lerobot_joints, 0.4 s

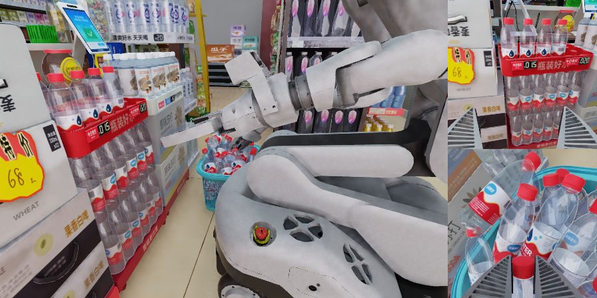R joints -78 1 19 -111 53 -38 -26, 420 -366 299, 63 -13 -77, -63 -66 -41, 31. L joints 128 -4 -8 -163 -5 18 -7, 337 253 613, 92 -2 -38, -2 -100 1, 119. Camera 88 673 782, 32 -86 -40, -94 -35 0
{"right_j1.pos": -77.5, "right_j2.pos": 0.7, "right_j3.pos": 18.7, "right_j4.pos": -111.5, "right_j5.pos": 53.0, "right_j6.pos": -38.3, "right_j7.pos": -26.2, "right_grip.pos": 26, "left_j1.pos": 127.6, "left_j2.pos": -3.9, "left_j3.pos": -8.3, "left_j4.pos": -162.6, "left_j5.pos": -5.1, "left_j6.pos": 17.6, "left_j7.pos": -6.8, "left_grip.pos": 99}

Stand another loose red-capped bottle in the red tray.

{"right_j1.pos": -84.5, "right_j2.pos": 2.9, "right_j3.pos": 10.6, "right_j4.pos": -117.1, "right_j5.pos": 40.9, "right_j6.pos": -25.1, "right_j7.pos": -25.2, "right_grip.pos": 0, "left_j1.pos": 127.6, "left_j2.pos": -3.9, "left_j3.pos": -8.3, "left_j4.pos": -162.6, "left_j5.pos": -5.1, "left_j6.pos": 17.6, "left_j7.pos": -6.8, "left_grip.pos": 99}
